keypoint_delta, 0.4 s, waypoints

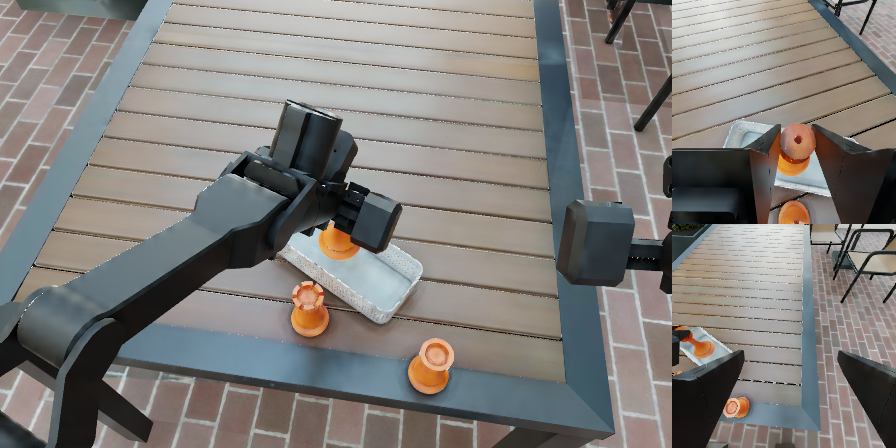R 270 387 257, 5 64 77, 100 0 -7, 86. L 6 547 411, 35 70 63, 88 0 -48, 24. Camera 728, 0 83 55, 100 0 0

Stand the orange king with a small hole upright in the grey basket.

R500500500500500500500500500 L500528500489500507511500495
